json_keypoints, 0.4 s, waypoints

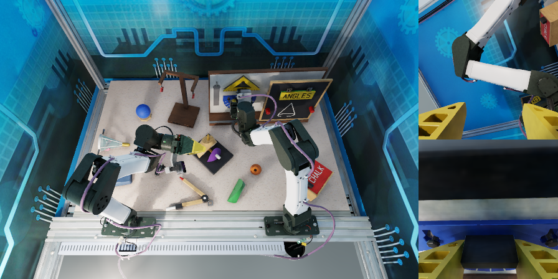R 519 -139 122, 96 3 -27, 3 -100 -1, 40. L 209 28 258, -23 -97 6, 40 -15 -90, 50. Camera -158 -4 961, 50 0 -87, -1 -100 -1
{"right": {"points": [403.6, -143.1, 154.0, 518.3, -109.5, 121.9, 520.1, -169.3, 121.6]}, "left": {"points": [237.1, 144.1, 251.6, 223.3, 22.4, 227.1, 195.1, 32.8, 289.8]}}

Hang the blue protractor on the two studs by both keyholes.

{"right": {"points": [398.9, -148.7, 134.7, 513.5, -121.8, 101.1, 514.7, -170.9, 101.7]}, "left": {"points": [237.1, 144.2, 251.6, 223.5, 22.4, 227.2, 195.3, 33.0, 290.3]}}
